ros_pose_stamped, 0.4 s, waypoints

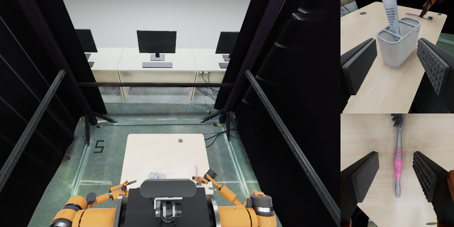R 392 -286 25, 37 -4 -93, 7 100 -1, 43. L 293 217 184, 45 -80 -40, -87 -49 0, 48. Camera -82 11 1491, 63 -4 -77, -2 -100 3
right_pose: {position: {x: 0.3916, y: -0.2859, z: 0.0246}, orientation: {x: 0.033, y: 0.981, z: -0.013, w: 0.189}}
right_gripper: {position: 0.0427}
left_pose: {position: {x: 0.2927, y: 0.2173, z: 0.1841}, orientation: {x: 0.722, y: -0.424, z: 0.472, w: 0.276}}
left_gripper: {position: 0.0479}

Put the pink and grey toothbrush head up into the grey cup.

right_pose: {position: {x: 0.3967, y: -0.2870, z: 0.0200}, orientation: {x: 0.030, y: 0.981, z: -0.014, w: 0.190}}
right_gripper: {position: 0.0000}
left_pose: {position: {x: 0.2954, y: 0.2178, z: 0.1848}, orientation: {x: 0.721, y: -0.424, z: 0.473, w: 0.278}}
left_gripper: {position: 0.0489}
